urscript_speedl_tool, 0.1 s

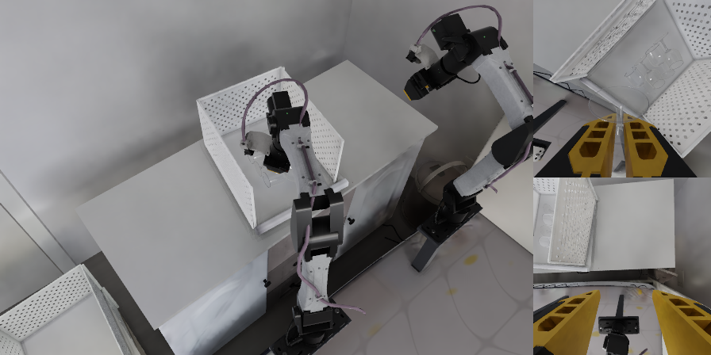R 427 823 919, -27 90 35, 80 0 60, 65. L 26 910 719, -13 96 26, 29 -21 93, 7. Camera 1169, 0 80 59, 100 0 0

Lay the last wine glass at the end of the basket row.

speedl(in_tool([0.000, 0.000, 0.000, 0.00, 0.00, 0.00]), a=5) # right
rq_move(80) # right
speedl(in_tool([-0.064, 0.027, 0.213, 0.09, -0.01, -1.15]), a=5) # left
rq_move(250) # left
